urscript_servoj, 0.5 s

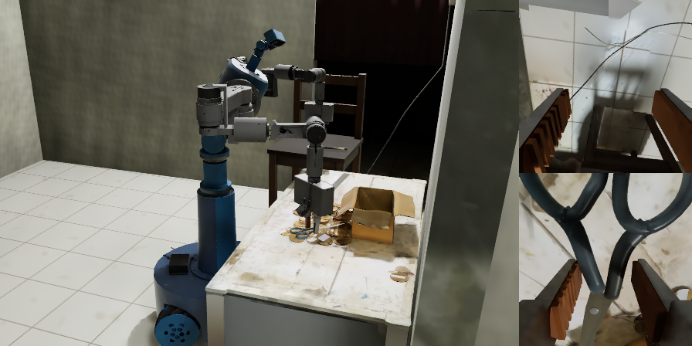R joints 29 -21 -106 -90 -90 -36, 317 -674 153, 0 0 -100, -52 85 0, 30. L joints -32 40 -95 -92 92 60, 499 381 148, 0 0 -100, -96 27 0, 47. Base. Head -23 60. Camera 92 -2074 841, 4 94 -34, 100 -5 0
servoj([0.4984, -0.3601, -1.8518, -1.5698, -1.5714, -0.6293]) # right
rq_move(142) # right
servoj([-0.5511, 0.6993, -1.6667, -1.6064, 1.6056, 1.0447]) # left
rq_move(78) # left
set_base([0.000, 0.000, 0.0000])
set_head([-0.4023, 1.0517])

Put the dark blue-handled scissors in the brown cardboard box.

servoj([0.5308, 0.0248, -1.8097, -1.5658, -1.6028, -0.5831]) # right
rq_move(255) # right
rq_move(81) # left
set_head([-0.4022, 1.0488])
